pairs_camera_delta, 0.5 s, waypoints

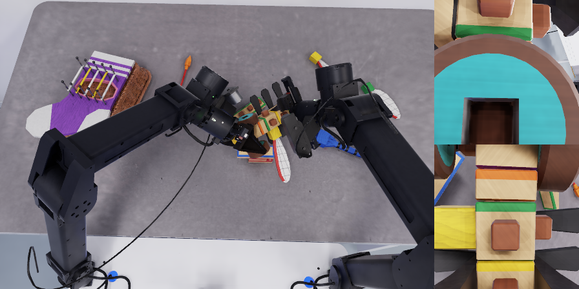R 140 -69 749, -50 -5 86, -45 -84 -31, 31. L 89 10 733, 81 49 32, 29 12 -95, 51. Camera 824, 0 -39 -92

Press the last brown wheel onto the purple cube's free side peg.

R: position x=-18 y=+13 z=-8 rotation rx=-2.4 ry=-5.4 rz=-2.5 grip=-15 | L: position x=+1 y=-10 z=+2 rotation rx=+1.8 ry=+0.2 rz=-1.0 grip=-15
